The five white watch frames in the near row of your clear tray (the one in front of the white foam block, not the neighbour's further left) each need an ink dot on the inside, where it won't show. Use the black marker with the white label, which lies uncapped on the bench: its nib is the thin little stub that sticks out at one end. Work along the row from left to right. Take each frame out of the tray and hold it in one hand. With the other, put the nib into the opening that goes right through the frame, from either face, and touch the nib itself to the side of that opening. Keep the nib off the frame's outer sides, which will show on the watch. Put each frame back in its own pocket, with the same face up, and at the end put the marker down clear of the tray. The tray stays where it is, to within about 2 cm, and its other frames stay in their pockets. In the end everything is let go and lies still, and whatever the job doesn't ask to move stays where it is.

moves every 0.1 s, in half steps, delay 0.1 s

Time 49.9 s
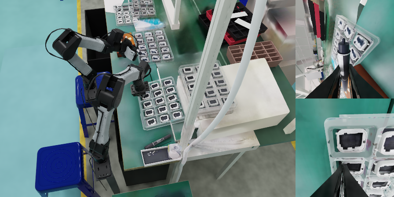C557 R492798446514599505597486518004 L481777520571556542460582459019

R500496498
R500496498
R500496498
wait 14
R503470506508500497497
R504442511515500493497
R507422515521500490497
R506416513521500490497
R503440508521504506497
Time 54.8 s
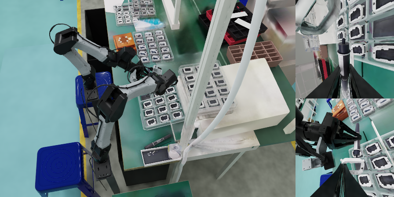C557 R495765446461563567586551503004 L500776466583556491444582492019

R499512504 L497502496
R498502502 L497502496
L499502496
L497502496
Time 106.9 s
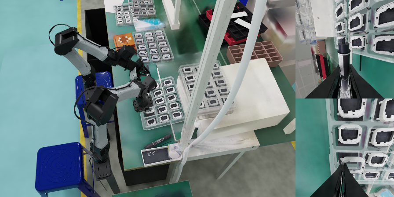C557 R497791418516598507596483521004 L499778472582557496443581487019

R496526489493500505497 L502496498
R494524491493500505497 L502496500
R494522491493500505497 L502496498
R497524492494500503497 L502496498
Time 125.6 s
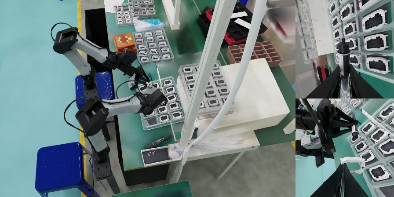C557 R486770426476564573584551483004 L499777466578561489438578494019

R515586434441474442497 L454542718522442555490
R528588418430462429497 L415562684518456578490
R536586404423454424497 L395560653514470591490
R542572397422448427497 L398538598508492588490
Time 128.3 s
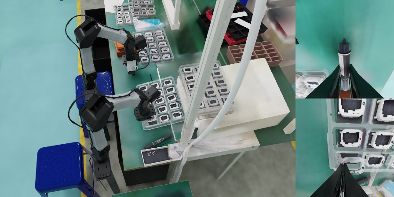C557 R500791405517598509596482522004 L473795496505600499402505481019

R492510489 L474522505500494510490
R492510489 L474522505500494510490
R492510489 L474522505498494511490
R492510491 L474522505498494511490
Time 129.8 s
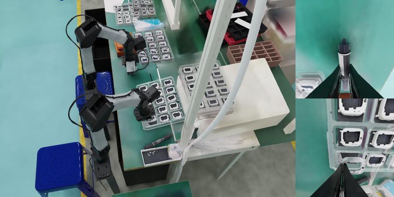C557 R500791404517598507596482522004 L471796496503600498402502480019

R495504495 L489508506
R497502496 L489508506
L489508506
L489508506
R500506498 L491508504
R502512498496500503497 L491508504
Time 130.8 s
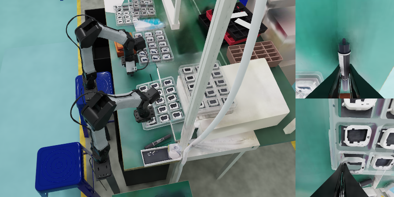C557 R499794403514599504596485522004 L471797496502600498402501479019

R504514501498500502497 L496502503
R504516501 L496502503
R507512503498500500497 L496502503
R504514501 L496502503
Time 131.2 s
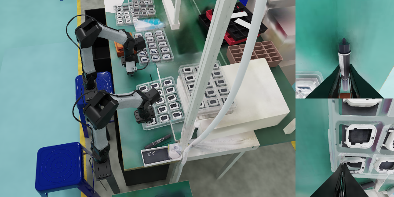C557 R499797403513599503597487522004 L471797496501600498402501479019

R504514501498500500497
R504510501
R502512500498500502497
R500500500500500500497
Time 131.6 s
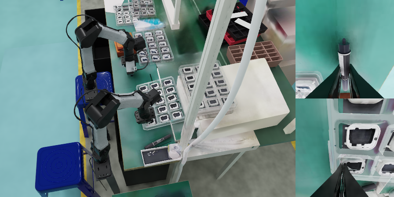C557 R499798403512599502597488522004 L470797497501600499402501479019

hold
hold
hold
R500500500500500500514
R500500500500500500508
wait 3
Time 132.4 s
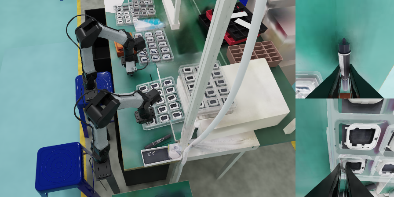C557 R499798403512599502597488522012 L470797497501600499402501479019

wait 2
R505480505505500495500 L500504498
R510460510512500488500 L498506498498500502490
R515438514515500483500 L497510496497500505490
R515420516521500480500 L495512497497500505490
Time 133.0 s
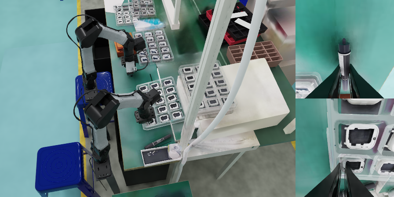C557 R499796403514599503597486522012 L470798496500600498402500479019

R501408506514500485500 L500506498498500502527
R485398497507500493500 L500502498498502502527
R482380499509504492534 L500502498498500502521
R489362508514508489534
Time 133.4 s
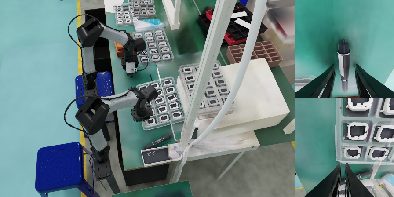C557 R495783400515599504596485522029 L469800496498600497402498479044

R498384511514508487516 L504496501
R502412512514506487500 L504494501502502498500
R509454515508500490500 L514462508508502486500
R516478520507498493500 L523430512514502475500
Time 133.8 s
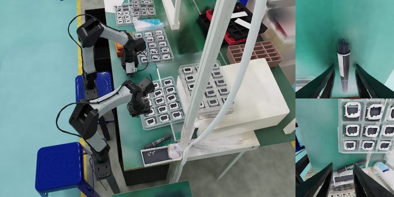C557 R493771400517598506597482519045 L469800496498600497402498479045

R520484521507496493500 L523386514517502471500
R520488523507496493500 L516356511515502473500
R520488519507494493500 L503348508513504479500
R517486517505494493500 L497350507511508482500
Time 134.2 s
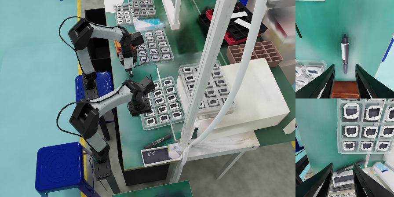C557 R494772401518598507596481519045 L469782496507600502403508478045

R515484514505494493500 L494382503510510486500
R513484514505496495500 L501412504508508488500
R513482514505496493500 L505460503505504493500
R513482514505496493500 L507492505502502498500
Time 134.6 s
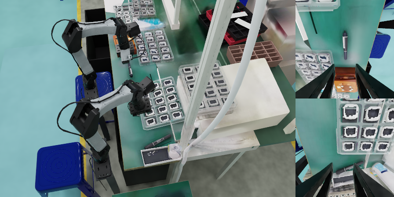C557 R495772402518598507596481519045 L467770496509599504403510480045

R513482514505496493500 L507504503500500498500
R513484514505496495500 L502510502498500502500
R513484514505496495500 L502510500
R510486512505496495500 L500510498
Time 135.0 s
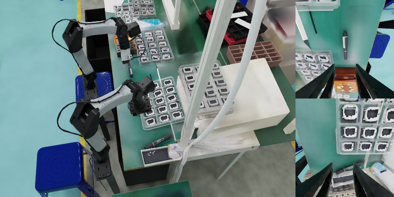C557 R495771402518598507596480519045 L467771496508600503402509480045

R510488510505496495500
R510488510503496495500
R508488509504496497500
R508488509
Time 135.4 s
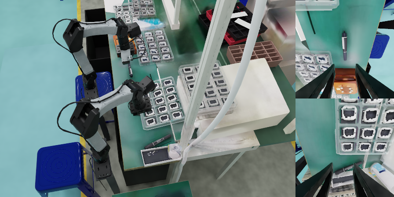C557 R495771402519598507596480520045 L467772496508600503402508480045

R508488509504496497500
R508488509
R507488507
R507488507
R507488507
R507488507
R507488507
R505490505
R503494504
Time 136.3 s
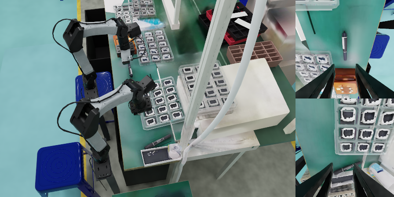C557 R496770403520598508595479521045 L467772496508600503402508480045

R502496502
hold
hold
hold
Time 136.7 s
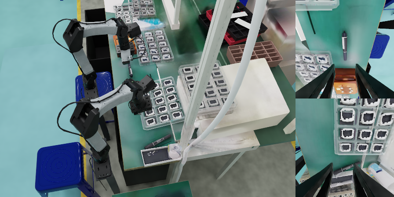C557 R496770403520598509595478521045 L467772496508600503402508480045

hold
hold
hold
hold
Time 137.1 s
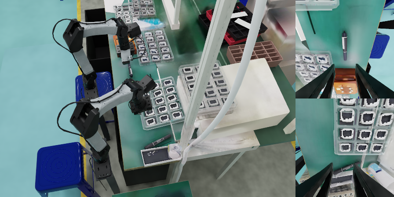C557 R496770403520598509595478521045 L467772496508600503402508480045

hold
hold
hold
hold
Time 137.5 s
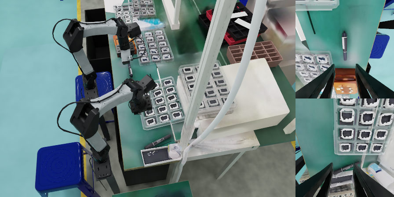C557 R496770403520597509595478521045 L467772496508600503402508480045

done
